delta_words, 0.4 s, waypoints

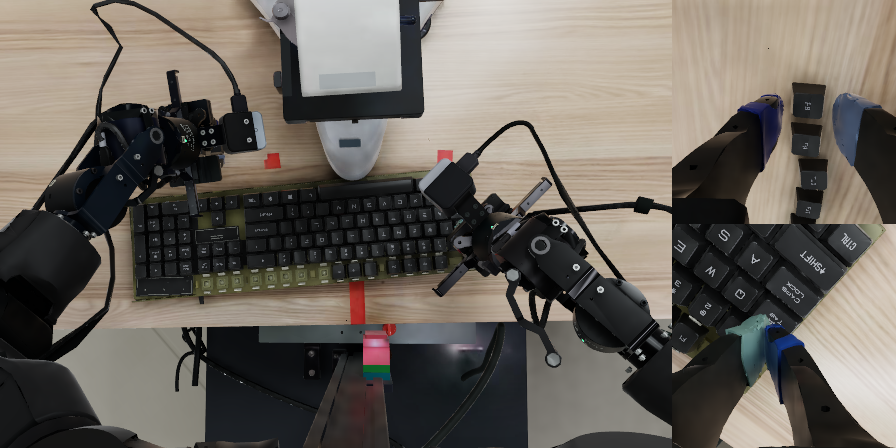R 121 800 53, -17 97 19, 70 -2 71, 0. L -185 833 158, 20 97 16, 14 13 -98, 26. Camera 853, -4 100 7, 100 4 0

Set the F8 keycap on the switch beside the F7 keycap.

R tipaway 0 L left 1 down 2 cw 1 close 14
